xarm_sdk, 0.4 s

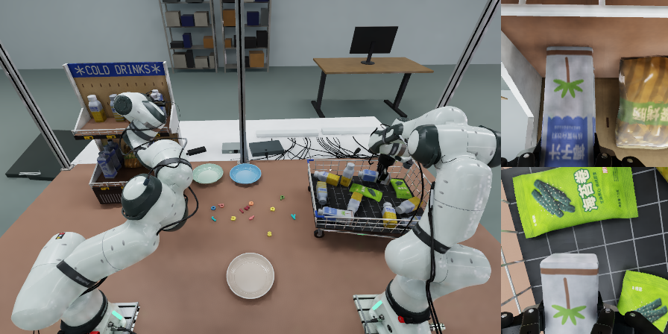R 595 -703 160, 7 -2 -100, -94 34 -7, 50. L 778 424 517, 92 1 -40, -1 100 1, 49. Camera -361 8 996, 79 -3 -61, -4 -100 0
right.set_servo_cartesian([594.5, -703.2, 159.8, -176.0, 0.4, -109.9])
right.set_gripper_position(476)
left.set_servo_cartesian([777.7, 424.2, 517.2, 178.5, 66.3, 179.1])
left.set_gripper_position(471)

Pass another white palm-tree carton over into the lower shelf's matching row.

right.set_servo_cartesian([579.1, -650.1, 286.6, -177.3, 7.0, -108.3])
right.set_gripper_position(100)
left.set_servo_cartesian([773.6, 429.4, 509.8, 177.5, 65.9, 178.7])
left.set_gripper_position(726)
